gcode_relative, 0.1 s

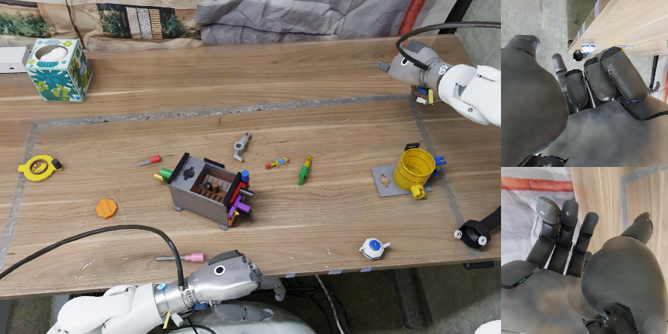R 710 -416 165, 31 -7 -95, 84 49 24, 88, tips -60 111 239, -57 223 238, -92 134 186, -105 129 163, -107 127 139. L 236 -73 65, -7 -63 -77, 70 -58 41, 22, tips -70 145 218, -69 178 218, -36 153 135, -15 153 131, 1 157 123. Camera 23 -17 876, 55 -3 -84, -5 -100 0

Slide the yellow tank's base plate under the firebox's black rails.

T1 G91 G1 X-11.0 Y1.0 Z-6.8 A0.3 B2.2 C3.4 S90.9
T2 G91 G1 X0.0 Y0.0 Z0.0 A0.0 B0.0 C0.0 S23.2
